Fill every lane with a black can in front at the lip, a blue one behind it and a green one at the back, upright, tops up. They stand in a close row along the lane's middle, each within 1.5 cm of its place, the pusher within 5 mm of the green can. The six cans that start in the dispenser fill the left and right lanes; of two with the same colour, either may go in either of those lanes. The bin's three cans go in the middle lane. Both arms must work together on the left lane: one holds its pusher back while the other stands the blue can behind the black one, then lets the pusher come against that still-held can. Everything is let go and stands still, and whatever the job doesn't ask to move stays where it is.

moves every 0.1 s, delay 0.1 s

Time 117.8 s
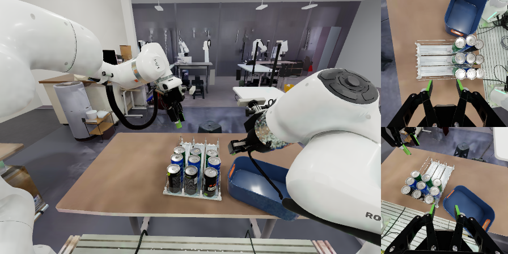C528 R545581354486576563598500521059e627537220 L491585410533594493485498401067e415511308

L495500498
L498501498
L499502499
L499502499
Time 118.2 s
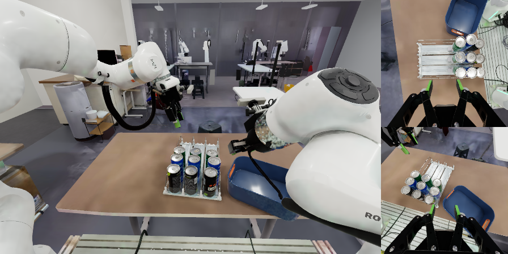C528 R545581354486576563598500521059e627537220 L490584409534594495486500401067e413510306

L499502499
hold
hold
hold
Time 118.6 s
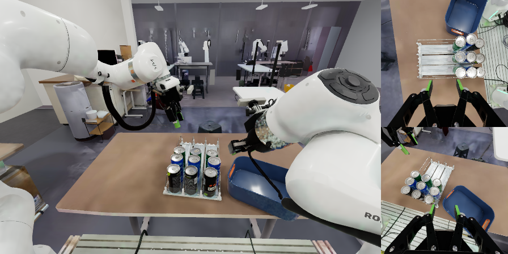C528 R545581354486576563598500521059e627537220 L490585409533594495485500401067e414510306

hold
hold
hold
hold
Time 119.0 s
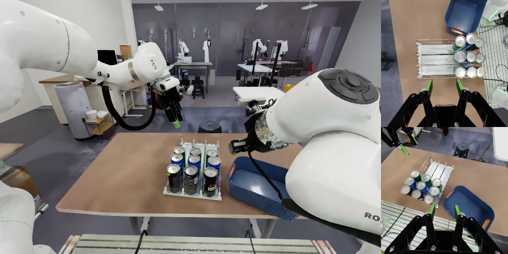C528 R545581354486576563598500521059e627537220 L490585409533594495485500401067e413510306

hold
hold
hold
hold
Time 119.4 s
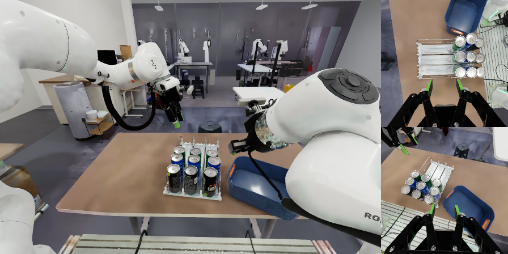C528 R545581354486576563598500521059e627537220 L490585409533594495485500401067e413510306

done
